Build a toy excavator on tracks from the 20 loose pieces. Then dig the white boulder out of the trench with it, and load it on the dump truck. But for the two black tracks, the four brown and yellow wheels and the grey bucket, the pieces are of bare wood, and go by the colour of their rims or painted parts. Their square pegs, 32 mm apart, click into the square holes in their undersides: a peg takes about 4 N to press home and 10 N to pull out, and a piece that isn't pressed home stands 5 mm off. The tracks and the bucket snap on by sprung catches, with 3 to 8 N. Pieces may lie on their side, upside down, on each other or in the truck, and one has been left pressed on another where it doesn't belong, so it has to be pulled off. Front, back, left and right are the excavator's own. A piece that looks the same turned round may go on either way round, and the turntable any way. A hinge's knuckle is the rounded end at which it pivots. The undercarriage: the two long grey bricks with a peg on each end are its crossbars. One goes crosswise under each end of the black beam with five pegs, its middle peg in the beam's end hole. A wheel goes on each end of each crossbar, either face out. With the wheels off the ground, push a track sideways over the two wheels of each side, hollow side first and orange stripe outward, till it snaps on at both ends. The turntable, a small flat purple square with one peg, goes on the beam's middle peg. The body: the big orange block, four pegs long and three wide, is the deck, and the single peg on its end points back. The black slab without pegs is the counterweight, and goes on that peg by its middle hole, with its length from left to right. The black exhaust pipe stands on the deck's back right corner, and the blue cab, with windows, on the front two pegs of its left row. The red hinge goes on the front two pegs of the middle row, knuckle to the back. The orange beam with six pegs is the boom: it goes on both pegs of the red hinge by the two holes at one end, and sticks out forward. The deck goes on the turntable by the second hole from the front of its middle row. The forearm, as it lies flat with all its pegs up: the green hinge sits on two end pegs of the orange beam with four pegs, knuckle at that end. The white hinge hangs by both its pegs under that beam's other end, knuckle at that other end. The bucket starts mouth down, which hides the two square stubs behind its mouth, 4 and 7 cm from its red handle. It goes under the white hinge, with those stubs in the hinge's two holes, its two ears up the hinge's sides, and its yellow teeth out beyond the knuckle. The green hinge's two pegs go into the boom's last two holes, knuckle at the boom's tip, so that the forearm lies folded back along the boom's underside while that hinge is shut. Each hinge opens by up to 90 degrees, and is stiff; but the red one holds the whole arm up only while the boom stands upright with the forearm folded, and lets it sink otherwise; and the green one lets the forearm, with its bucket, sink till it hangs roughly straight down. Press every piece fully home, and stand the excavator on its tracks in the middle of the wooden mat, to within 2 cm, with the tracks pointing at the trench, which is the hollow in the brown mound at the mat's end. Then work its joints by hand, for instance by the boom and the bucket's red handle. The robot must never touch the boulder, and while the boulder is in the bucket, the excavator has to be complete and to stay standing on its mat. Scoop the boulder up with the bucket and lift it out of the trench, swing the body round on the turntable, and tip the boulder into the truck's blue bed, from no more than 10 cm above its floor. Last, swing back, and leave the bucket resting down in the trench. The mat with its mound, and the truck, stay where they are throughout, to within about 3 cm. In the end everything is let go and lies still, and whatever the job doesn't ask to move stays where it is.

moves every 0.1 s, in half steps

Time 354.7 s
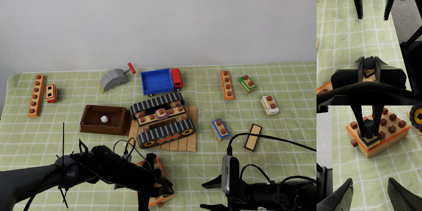C557 R521665284422561514519502598045 L499666288566575493487501401016

L479540492498500514490
L473548489497502517490
L473542489498502514490
L475538489497500512490
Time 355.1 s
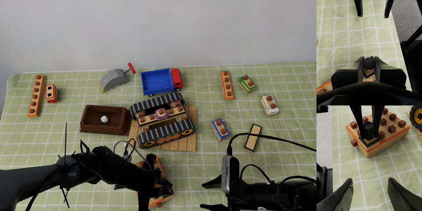C557 R521665284422561514519502598045 L499667288565575493488501401016

L479536492499502512490
L479536492499502512490
L492516497501502506490
L504496503502502499490
L504492498
L505488496499502498490
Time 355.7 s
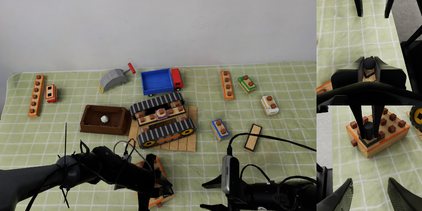C557 R521665284422561514519502598045 L499667288565575493488501401016

L504490498
L502490499
L502490499
L502490499
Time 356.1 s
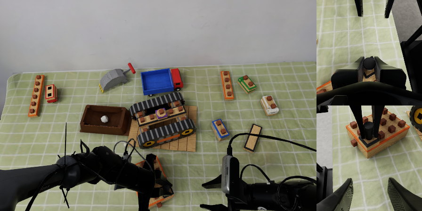C557 R521665284422561514519502598045 L499667288565575493488501401016

L502490499
L502490499
L504490498
L504492500
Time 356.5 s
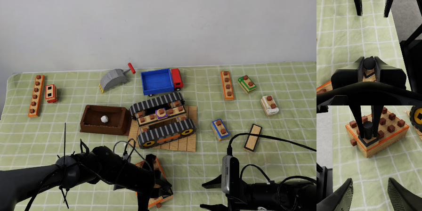C557 R521665284422561514519502598045 L499667288565576492488500401016

L504492500
L504492500
L504494500
L504494500
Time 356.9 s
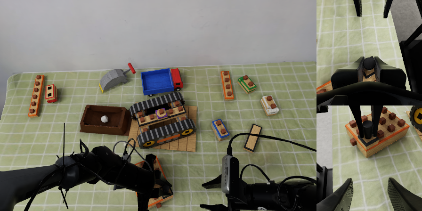C557 R521665284422561514519502598045 L499667288565576492488501401016

L503496501
hold
hold
hold
hold
